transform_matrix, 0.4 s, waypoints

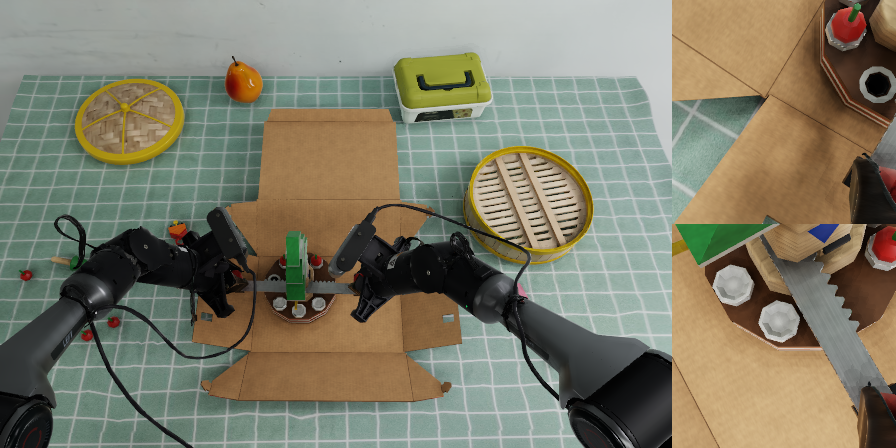R 307 -43 81, 24 42 -88, 86 -51 -1, 17. L 315 153 82, 22 -44 -87, -88 -47 2, 17. Camera 0 -3 851, 47 0 -88, 0 -100 0
right matrix: 0.455 0.858 0.237 0.307 0.748 -0.513 0.421 -0.043 0.483 -0.014 -0.876 0.081; gripper: 0.017
left matrix: 0.419 -0.880 0.223 0.315 -0.761 -0.475 -0.441 0.153 0.495 0.015 -0.869 0.082; gripper: 0.017

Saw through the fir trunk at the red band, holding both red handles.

right matrix: 0.449 0.862 0.236 0.311 0.750 -0.507 0.425 -0.031 0.486 -0.013 -0.874 0.081; gripper: 0.000
left matrix: 0.414 -0.882 0.225 0.314 -0.764 -0.471 -0.441 0.167 0.495 0.011 -0.869 0.082; gripper: 0.000
